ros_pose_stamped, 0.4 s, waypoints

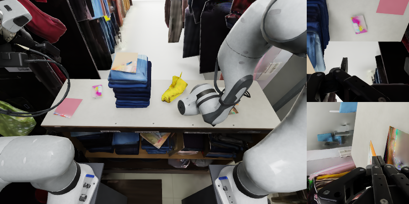R 393 -413 74, 34 -88 -34, -12 32 -94, 2. L 348 416 394, 47 2 -88, -1 100 2, 88. Camera -106 2 705, 63 2 -78, 1 -100 -1
right_pose: {position: {x: 0.3928, y: -0.4128, z: 0.0743}, orientation: {x: -0.151, y: 0.805, z: -0.563, w: 0.106}}
right_gripper: {position: 0.0025}
left_pose: {position: {x: 0.3477, y: 0.4165, z: 0.3935}, orientation: {x: -0.002, y: 0.970, z: 0.010, w: 0.245}}
left_gripper: {position: 0.0876}

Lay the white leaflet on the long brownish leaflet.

right_pose: {position: {x: 0.4018, y: -0.4023, z: 0.0441}, orientation: {x: -0.154, y: 0.805, z: -0.562, w: 0.108}}
right_gripper: {position: 0.0000}
